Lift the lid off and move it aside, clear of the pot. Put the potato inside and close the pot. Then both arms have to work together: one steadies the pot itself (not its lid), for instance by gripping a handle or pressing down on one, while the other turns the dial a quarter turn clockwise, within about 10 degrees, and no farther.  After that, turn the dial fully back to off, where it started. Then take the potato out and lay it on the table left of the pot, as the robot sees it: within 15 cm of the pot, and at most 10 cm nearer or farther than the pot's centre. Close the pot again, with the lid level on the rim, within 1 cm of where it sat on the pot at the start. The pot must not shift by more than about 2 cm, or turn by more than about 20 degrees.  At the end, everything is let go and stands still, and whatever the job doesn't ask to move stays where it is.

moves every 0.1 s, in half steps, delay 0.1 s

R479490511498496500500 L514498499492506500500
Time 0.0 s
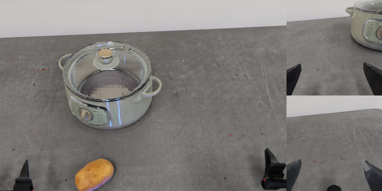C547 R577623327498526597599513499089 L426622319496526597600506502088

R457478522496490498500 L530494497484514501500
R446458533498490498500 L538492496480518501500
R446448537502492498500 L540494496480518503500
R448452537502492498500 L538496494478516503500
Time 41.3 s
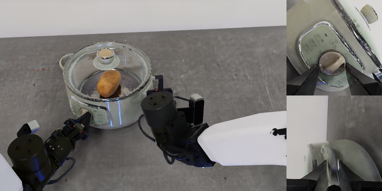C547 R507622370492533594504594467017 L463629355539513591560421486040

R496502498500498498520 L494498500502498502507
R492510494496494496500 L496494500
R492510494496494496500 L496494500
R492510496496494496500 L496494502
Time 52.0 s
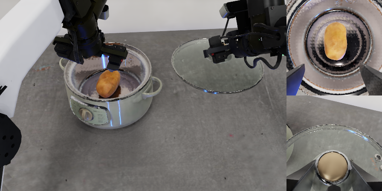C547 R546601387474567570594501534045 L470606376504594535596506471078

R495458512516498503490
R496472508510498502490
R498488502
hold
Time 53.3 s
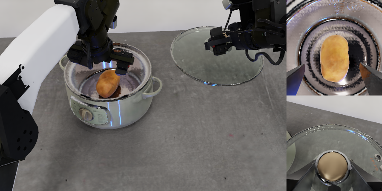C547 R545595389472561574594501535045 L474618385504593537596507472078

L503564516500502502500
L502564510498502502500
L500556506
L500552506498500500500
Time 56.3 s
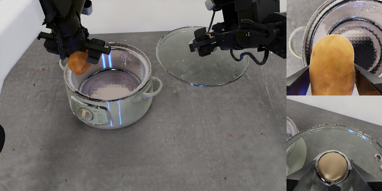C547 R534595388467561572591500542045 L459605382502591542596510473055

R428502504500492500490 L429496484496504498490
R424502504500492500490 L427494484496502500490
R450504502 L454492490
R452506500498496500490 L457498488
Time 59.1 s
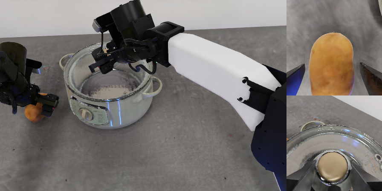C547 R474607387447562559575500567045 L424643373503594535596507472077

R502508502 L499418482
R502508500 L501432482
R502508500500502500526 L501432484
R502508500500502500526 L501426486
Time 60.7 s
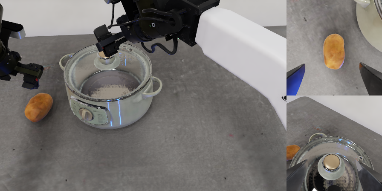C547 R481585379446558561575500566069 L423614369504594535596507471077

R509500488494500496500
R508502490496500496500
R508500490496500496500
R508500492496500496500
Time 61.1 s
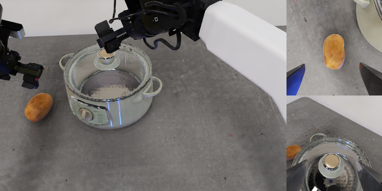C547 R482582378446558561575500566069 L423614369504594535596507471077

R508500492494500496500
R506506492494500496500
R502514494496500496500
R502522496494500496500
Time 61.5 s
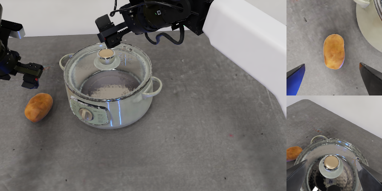C547 R483579378446558561575500566069 L423614369504594535596507471077

R502518498496500496500
R502514496
R502514496
R502512498
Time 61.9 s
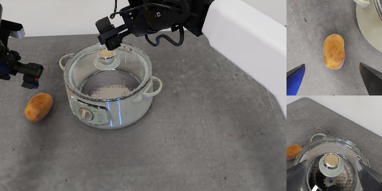C547 R483580377446559560575500566069 L423614369504594535596507471077

R502506498
R500506498
hold
hold
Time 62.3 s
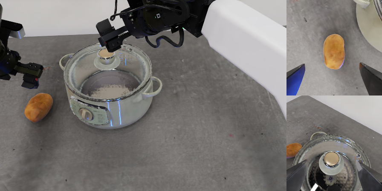C547 R483581377447560560575500566069 L423614369504594535596507471077

hold
hold
hold
hold
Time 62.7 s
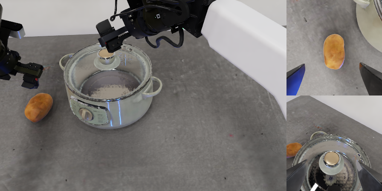C547 R483582377447560560575500567069 L423614369504594535596507471077

hold
hold
hold
hold
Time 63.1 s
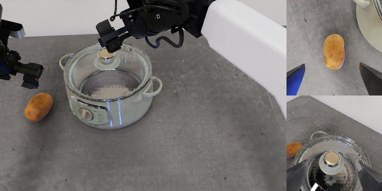C547 R483582377447560560575500567069 L423614369504594535596507471077

hold
hold
hold
hold
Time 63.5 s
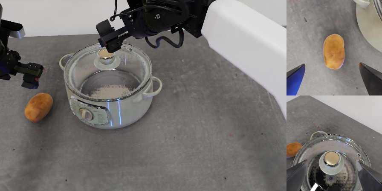C547 R483582377447560560575500567069 L423614369504594535596507471077

done
